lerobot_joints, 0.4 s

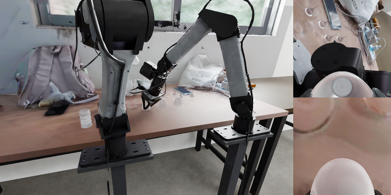R joints 43 109 63 -18 4 8, 315 51 20, 35 24 -90, 56 -83 0, 42. L joints 14 62 57 -45 59 -13, 274 148 277, 52 -76 -39, -24 -57 79, 43. Camera -369 230 324, 91 -23 -34, -24 -97 0
{"right_j1.pos": 43.1, "right_j2.pos": 109.2, "right_j3.pos": 62.8, "right_j4.pos": -18.4, "right_j5.pos": 3.7, "right_j6.pos": 8.3, "right_grip.pos": 43, "left_j1.pos": 13.5, "left_j2.pos": 61.6, "left_j3.pos": 56.8, "left_j4.pos": -44.9, "left_j5.pos": 59.5, "left_j6.pos": -13.2, "left_grip.pos": 44}

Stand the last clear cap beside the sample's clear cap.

{"right_j1.pos": 42.8, "right_j2.pos": 107.0, "right_j3.pos": 62.9, "right_j4.pos": -19.1, "right_j5.pos": 3.3, "right_j6.pos": 8.4, "right_grip.pos": 69, "left_j1.pos": 13.5, "left_j2.pos": 61.6, "left_j3.pos": 56.8, "left_j4.pos": -44.9, "left_j5.pos": 59.5, "left_j6.pos": -13.2, "left_grip.pos": 33}
